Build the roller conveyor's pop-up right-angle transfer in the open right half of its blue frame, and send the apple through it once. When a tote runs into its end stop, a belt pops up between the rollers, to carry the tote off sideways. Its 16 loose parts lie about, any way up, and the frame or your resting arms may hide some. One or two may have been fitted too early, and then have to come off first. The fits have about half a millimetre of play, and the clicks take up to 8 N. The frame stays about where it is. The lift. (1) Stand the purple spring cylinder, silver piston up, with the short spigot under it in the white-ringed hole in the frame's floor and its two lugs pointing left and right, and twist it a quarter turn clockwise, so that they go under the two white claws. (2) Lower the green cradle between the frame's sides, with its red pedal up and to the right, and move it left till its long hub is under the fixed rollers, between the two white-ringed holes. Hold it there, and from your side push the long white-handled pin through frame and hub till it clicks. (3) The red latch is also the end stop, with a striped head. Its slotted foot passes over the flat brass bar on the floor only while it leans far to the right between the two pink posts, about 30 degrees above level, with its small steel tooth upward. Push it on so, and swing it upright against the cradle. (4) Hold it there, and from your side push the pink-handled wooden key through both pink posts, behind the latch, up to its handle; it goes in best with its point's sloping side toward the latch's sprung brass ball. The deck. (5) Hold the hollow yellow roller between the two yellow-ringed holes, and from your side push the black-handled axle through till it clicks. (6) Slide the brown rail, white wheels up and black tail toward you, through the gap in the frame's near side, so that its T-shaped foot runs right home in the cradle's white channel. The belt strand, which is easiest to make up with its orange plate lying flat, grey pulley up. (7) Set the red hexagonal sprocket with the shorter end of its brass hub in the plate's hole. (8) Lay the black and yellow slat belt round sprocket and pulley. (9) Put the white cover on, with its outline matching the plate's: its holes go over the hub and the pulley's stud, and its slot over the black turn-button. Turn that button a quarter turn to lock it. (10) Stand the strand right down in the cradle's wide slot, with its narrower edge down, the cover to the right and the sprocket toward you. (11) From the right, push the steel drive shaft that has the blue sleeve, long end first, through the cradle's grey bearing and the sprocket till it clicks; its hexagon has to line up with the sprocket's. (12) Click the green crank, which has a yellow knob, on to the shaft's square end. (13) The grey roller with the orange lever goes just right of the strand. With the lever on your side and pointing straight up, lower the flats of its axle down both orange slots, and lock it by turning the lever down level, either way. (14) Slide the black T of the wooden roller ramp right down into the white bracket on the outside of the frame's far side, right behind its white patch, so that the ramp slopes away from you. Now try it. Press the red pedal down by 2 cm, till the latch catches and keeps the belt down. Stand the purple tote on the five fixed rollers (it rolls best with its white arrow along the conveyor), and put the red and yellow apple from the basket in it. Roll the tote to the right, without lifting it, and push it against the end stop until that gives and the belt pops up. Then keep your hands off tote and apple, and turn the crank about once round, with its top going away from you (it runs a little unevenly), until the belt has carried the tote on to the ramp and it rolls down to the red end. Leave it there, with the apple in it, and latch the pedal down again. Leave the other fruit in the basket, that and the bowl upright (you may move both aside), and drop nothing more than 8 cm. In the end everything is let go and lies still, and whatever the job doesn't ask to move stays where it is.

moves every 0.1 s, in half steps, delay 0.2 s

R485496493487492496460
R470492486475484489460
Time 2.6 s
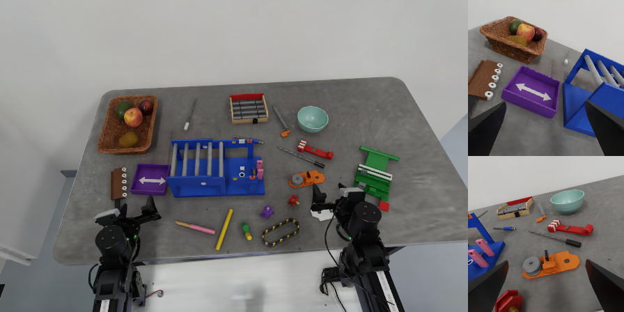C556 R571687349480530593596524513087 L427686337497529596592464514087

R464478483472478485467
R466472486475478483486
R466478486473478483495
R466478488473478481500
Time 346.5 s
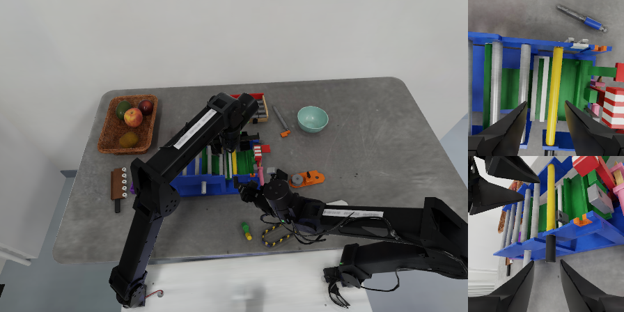C556 R504679343438546563564576507028 L495677374497597524598499518040

R506508499 L446494505496454491500
R504506501 L446494505496454491500
R504506501 L445496502496454491500
R506506501 L445496500497454491500
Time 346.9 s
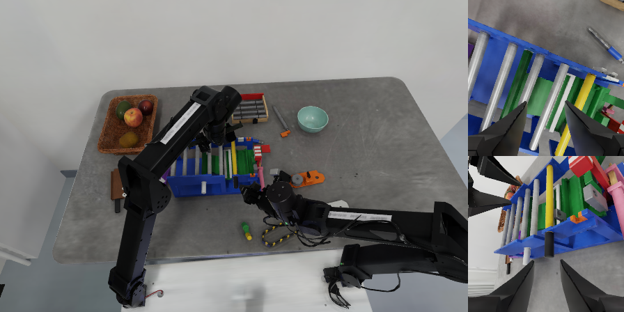C556 R505679341438547563565576507028 L484675377495597522589495545040

R504504501 L447496499497456491500
R502504500 L447496499497456491500
L447496499497454491500
L448496497497454491500
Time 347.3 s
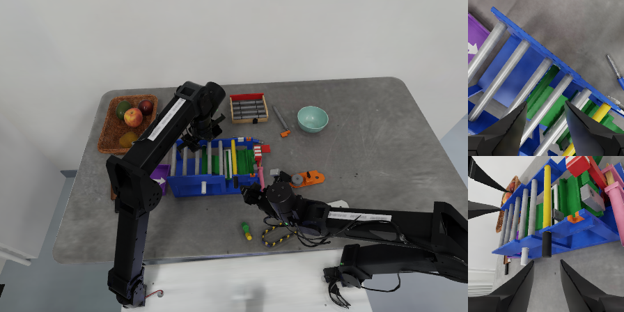C556 R506679341439548564566575506028 L474674378493598520573492568040

L448496493497454491500
L447498492497454491500
L449500491499454492500
L449500491499454492500
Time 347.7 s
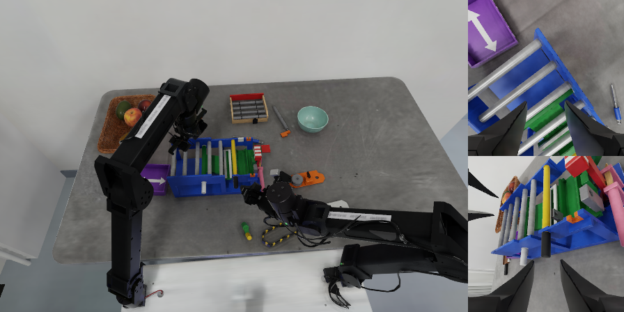C556 R506680341440548564566575506028 L464673379492598517551489585040

L471500493499470494500
L475500493499474494500
L475502491499474494500
L469500492499472496500
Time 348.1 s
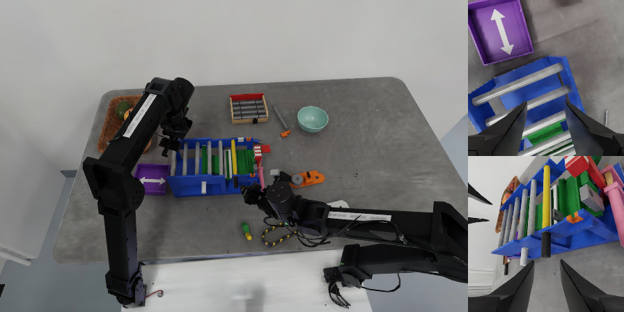C556 R506680341439548564566575506028 L456673378491598515529488595040

L481500494499482496500
L485502491499484496500
L485502491499484496500
L483500493498484498500
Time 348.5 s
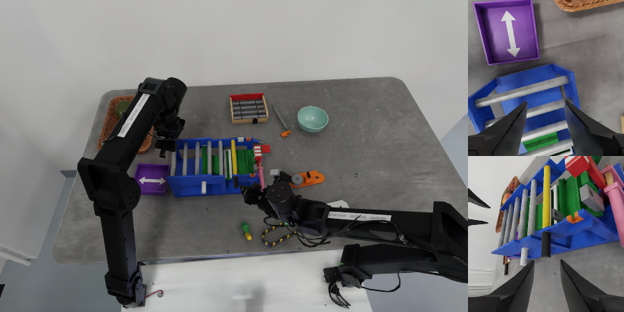C556 R506680341439548564566575506028 L451673378490599514516487598040

L485502493498484498500
L485502491498484498500
L483502491499484496500
L487502494498490498500
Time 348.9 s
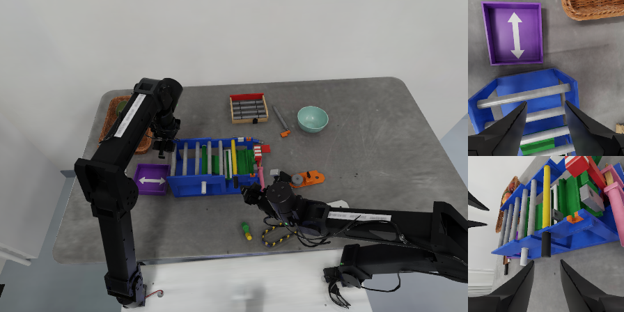C556 R506680341439548564566575506028 L448673377490599513507487599040

L495500495
L501500494
L501500494
L501502494
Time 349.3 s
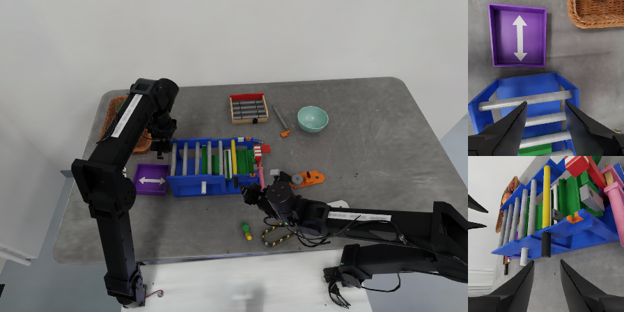C556 R506680341439548564566575506028 L446673377490599513502487599040

L501500494
L501500496
L501500496
L481504493501484496500
L463506489501468496500
L451506491503456496500
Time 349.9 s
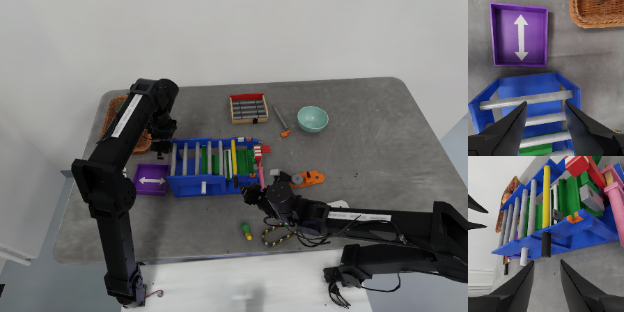C556 R506680341439548564566575506028 L446674376490599512500488599040

L451508491503454496500
L453510490503454494500
L453512490503456494500
L455514488503456494500
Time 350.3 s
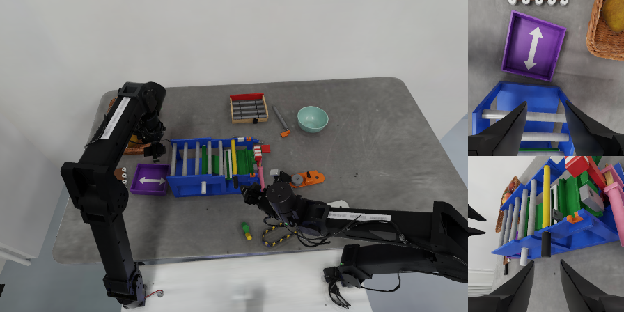C556 R506680341439548564566575506028 L438675374490599510475488596040

L456516486503456496500
L458516484503454496500
L458518482503454496500
L459520480503456494500
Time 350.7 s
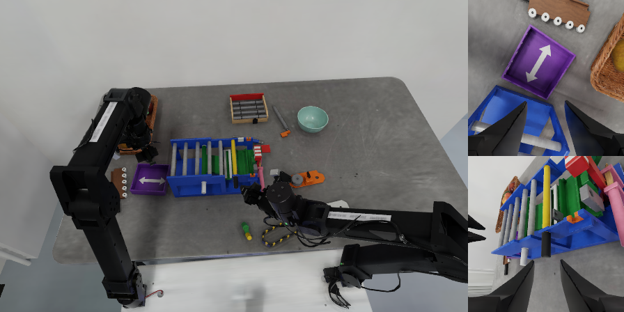C556 R506680341439548564566575506028 L429678370490599508449488585040

L459520478503456494500
L461520479503456496500
L462522477503454496500
L462524475501454496500
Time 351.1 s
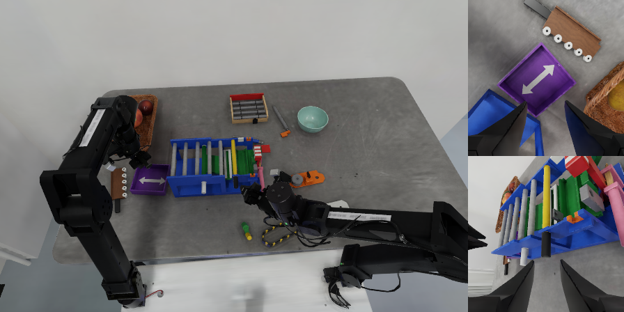C556 R506680341439548564566575506028 L421682366490599506427489568040

L462524473501454496500
L467524470503456496500
L467524470503456496500
L469524468503456496500
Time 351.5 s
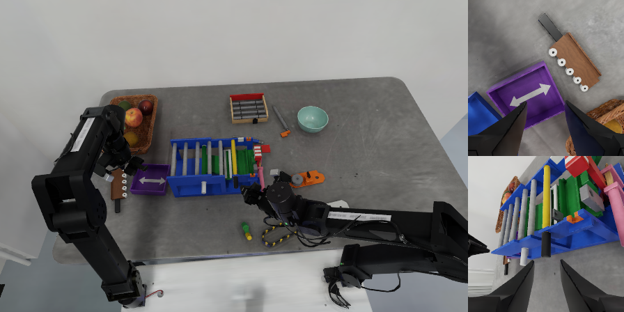C556 R506680341439548564566575506028 L414686361490599503412490547040

L469526468503454496500
L474526465503454496500
L474526465502454498500
L477524467502458498500
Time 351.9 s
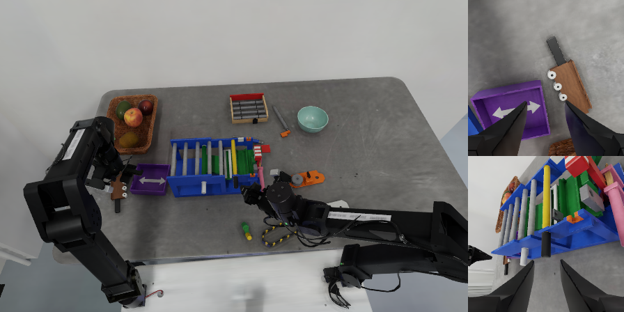C556 R506680341439548564566575506028 L407691354491600501402491517040

L481520472502464498500
L486516477502472498500
L492510486500484498500
L494508489500486498500
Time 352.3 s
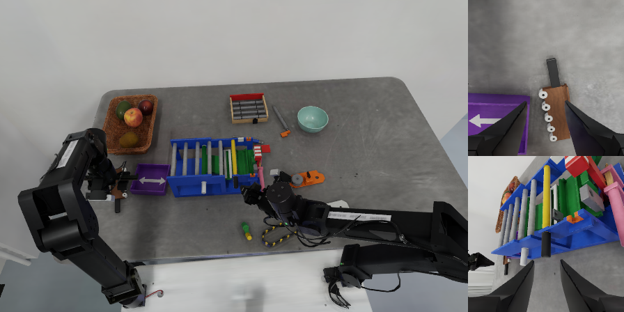C556 R506680341439548564566575506028 L403695347491600500401491493040

L496510487501486496500
L495510485501484496500
L496508487502486498500
L496508489502486498500
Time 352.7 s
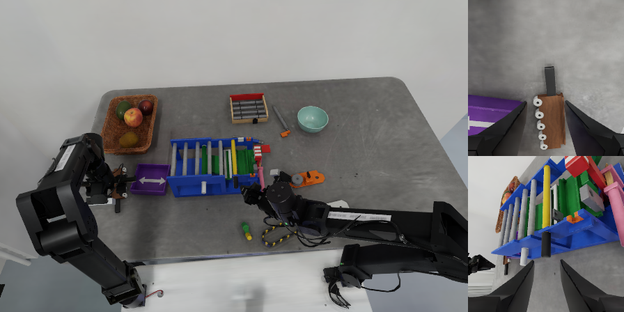C556 R506680341439548564566575506028 L402697345492600499402491485040

L496508489500486498500
L496506491500490498500
L499504494
hold
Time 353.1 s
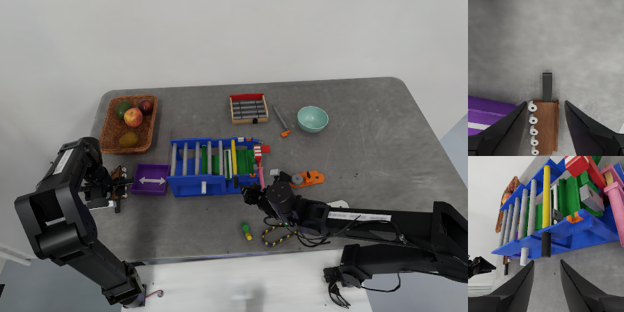C556 R506680341439548564566575506028 L401698343492600499403492475040

hold
hold
L500518500
L495534503
L493544505
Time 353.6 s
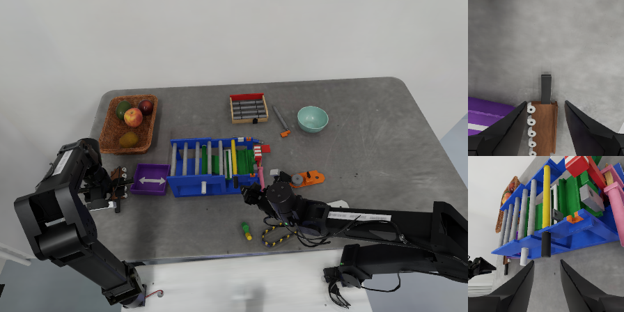C556 R506680341439548564566575506028 L400699342492600499404492474040

L493540507
L495528507
L497520506
L498520502
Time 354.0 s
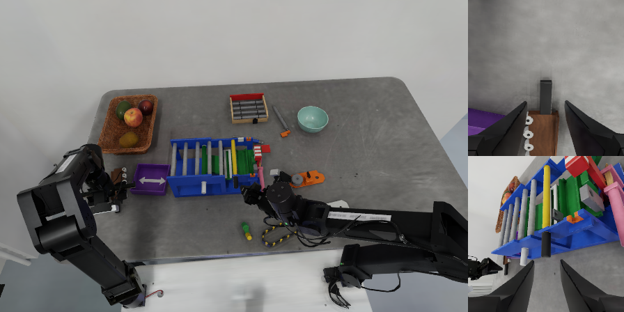C556 R506680341439548564566575506028 L399706342492600498404492473040

L500516500
L500514500
L500514500
L500516500
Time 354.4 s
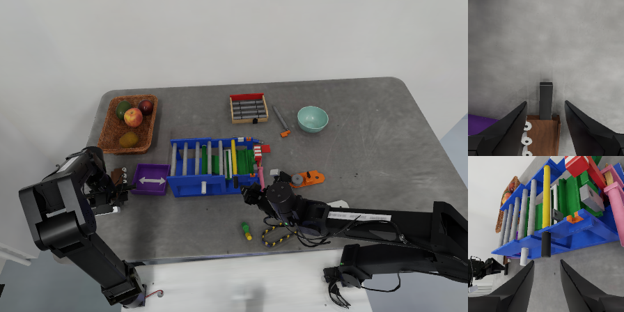C556 R506680341439548564566575506028 L399709343492600499404492473040

L498516500
L498518500
L498518500
L500512500
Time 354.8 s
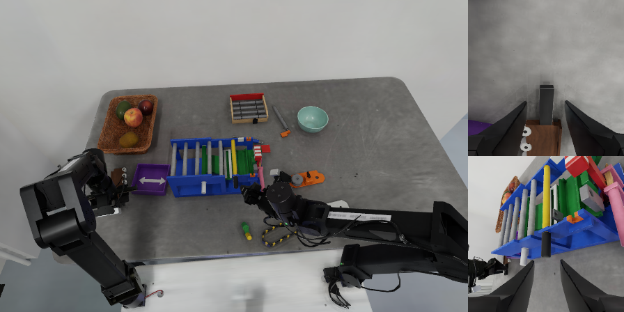C556 R506680341439548564566575506028 L399712343492600499404492473040

L500504500
hold
hold
hold
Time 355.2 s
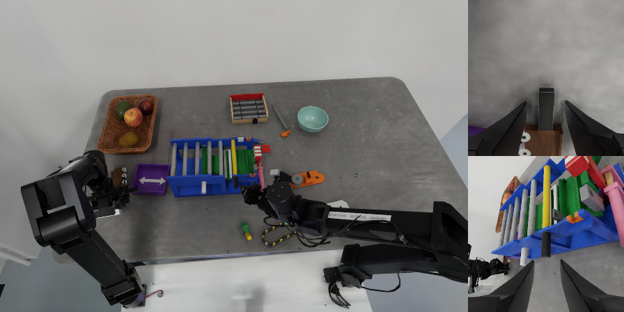C556 R506680341439548564566575506028 L399714343492600499404492473040

L500502500498502500460
L500502500500500500460
L500500500500500500475
L502498500500500500486
L500498500500500500486
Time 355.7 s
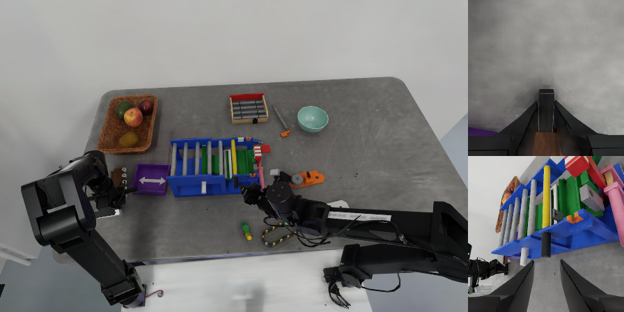C556 R506680341439548564566575506028 L399714343493600499404492473016

L500500500500500500486
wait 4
L500474500
L500450500
L497424506
L497412506
L494408509501512504490
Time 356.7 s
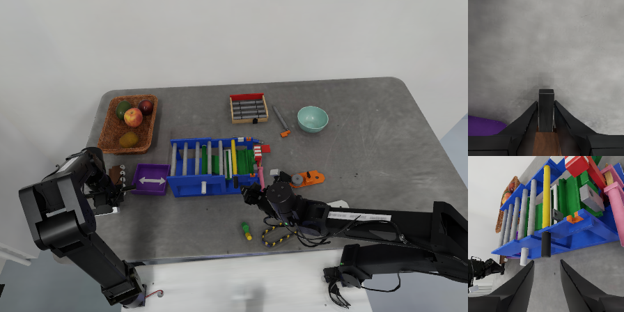C556 R506680341439548564566575506028 L398708343492600499404492473016

L492410511503522509490
L489436516504532513490
L486460520505538517490
L483478525505540519490
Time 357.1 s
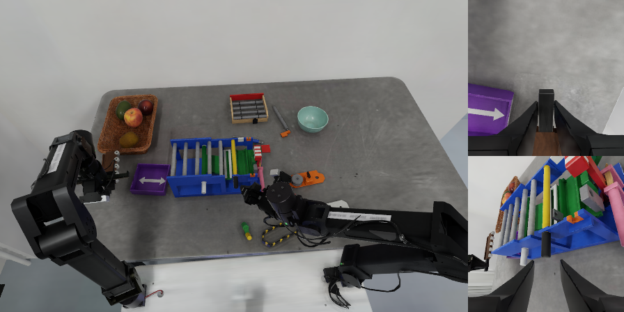C556 R506680341439548564566575506028 L397691346489599503402490481016

L480480531506540521490
L479482537508540524490
L479484537508540526490
L479486537508540526490
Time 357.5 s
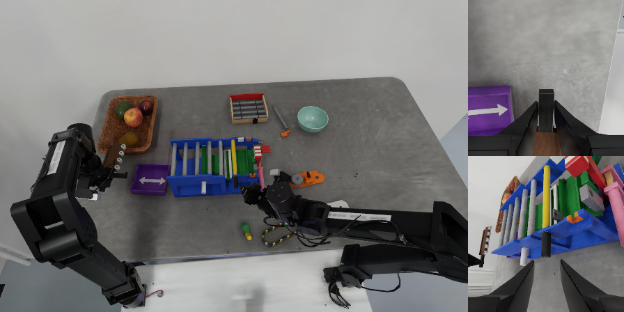C556 R506680341439548564566575506028 L395687350481598509402481505016

L480488533506540525490
L480486533503540527490
L481484535505538529490
L481484535505538531490
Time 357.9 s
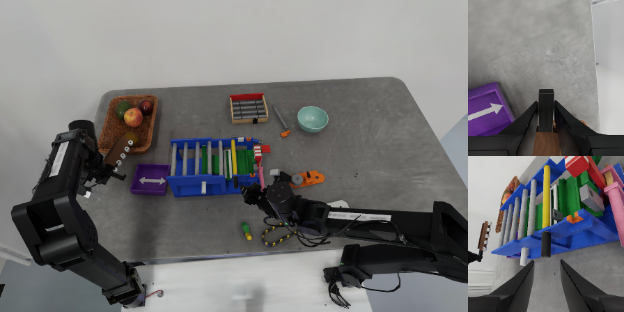C556 R506680341439548564566575506028 L393685356472594519409468527016

L481482535503536531490
L481480535503536531490
L483480536502534533490
L483478536502534535490
